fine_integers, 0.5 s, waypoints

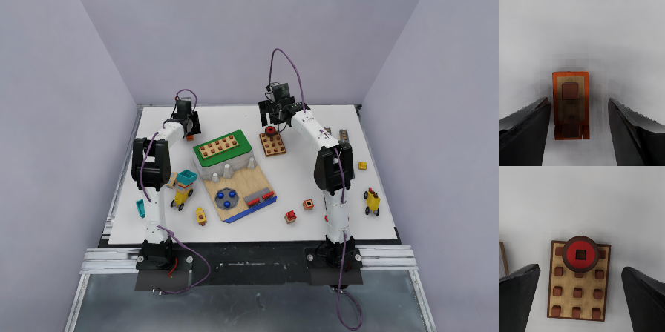R 549 -105 137, 69 20 -70, 27 -96 0, 76. L 569 274 36, 69 12 -71, 18 -98 1, 56. Camera -173 14 950, 51 -2 -86, -1 -100 1
54893,-10499,13670,-27719,-3832,-11739,7594,56907,27406,3559,-28387,-2581,-11702,5638

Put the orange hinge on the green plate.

54802,-10533,13656,-27710,-3809,-11697,7572,56229,27839,1998,-28427,-2670,-11389,5508
